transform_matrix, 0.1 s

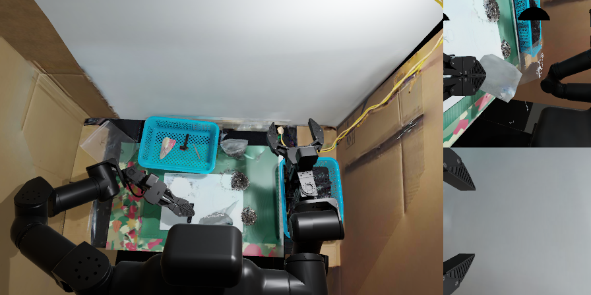R 482 -242 278, 96 13 -24, 13 -99 1, 108. L 207 73 55, -42 -84 -34, -90 43 5, 1. Camera 80 -49 1229, 30 2 -95, 3 -100 -1
right matrix: 0.237 0.134 0.962 0.482 0.041 -0.991 0.128 -0.242 0.971 0.009 -0.240 0.278; gripper: 0.108
left matrix: -0.102 -0.899 -0.425 0.207 -0.329 0.434 -0.839 0.073 0.939 0.054 -0.340 0.055; gripper: 0.001

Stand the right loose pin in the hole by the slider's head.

left matrix: -0.099 -0.914 -0.393 0.196 -0.283 0.405 -0.869 0.088 0.954 0.025 -0.299 0.058; gripper: 0.000
